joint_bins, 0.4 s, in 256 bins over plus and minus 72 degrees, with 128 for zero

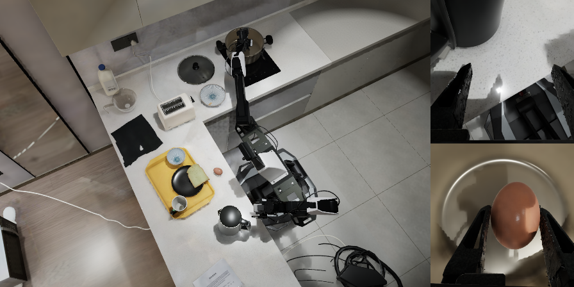R joints -123 151 -118 17 14 12, -297 -861 146, -42 -66 -63, -85 52 3, 43. L joints -30 53 -24 -7 1 -1, 244 218 117, 59 -46 -66, -44 -87 21, 73. Camera 661 593 1967, -20 -40 -89, -89 45 0

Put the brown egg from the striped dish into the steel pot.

130 144 118 125 119 140 0 128 128 128 128 128 128 185
